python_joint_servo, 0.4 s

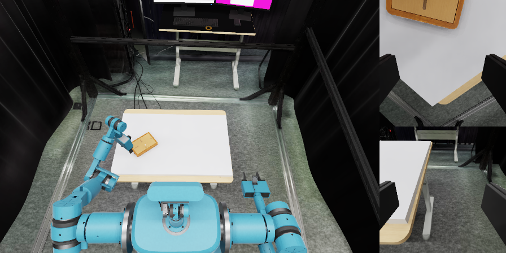R joints 69 -89 76 116 -30 -30 -152, 379 -422 131, 93 0 -37, 0 -100 -1, 72. L joints -127 -88 116 -87 -25 116 7, 552 340 133, 1 -10 -100, -63 -77 7, 72. Camera -182 -21 1433, 57 -2 -82, 0 -100 3
right.servo_j([1.199, -1.553, 1.318, 2.030, -0.519, -0.526, -2.657])
right.gripper.move(0.072)
left.servo_j([-2.219, -1.529, 2.025, -1.519, -0.432, 2.018, 0.127])
left.gripper.move(0.072)

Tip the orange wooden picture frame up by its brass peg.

right.servo_j([1.202, -1.551, 1.315, 2.036, -0.517, -0.534, -2.658])
left.servo_j([-2.357, -1.553, 2.173, -1.225, -0.603, 1.783, 0.526])
